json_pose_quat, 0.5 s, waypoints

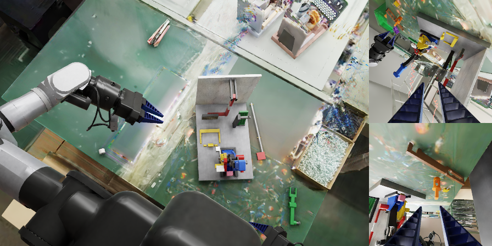R 178 -188 98, 13 65 -75, -99 10 -9, 34. L 311 238 227, 19 -84 -51, 71 48 -52, 27. Camera 118 25 1130, 24 15 -96, 53 -85 0
{"right": {"position": [0.178, -0.188, 0.098], "rotation": [0.290, -0.638, 0.683, 0.207], "gripper": 0.034}, "left": {"position": [0.311, 0.238, 0.227], "rotation": [0.267, 0.299, 0.817, -0.414], "gripper": 0.027}}

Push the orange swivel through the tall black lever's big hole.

{"right": {"position": [0.166, -0.168, 0.098], "rotation": [0.286, -0.617, 0.688, 0.254]}, "left": {"position": [0.316, 0.240, 0.230], "rotation": [0.273, 0.307, 0.815, -0.409], "gripper": 0.028}}
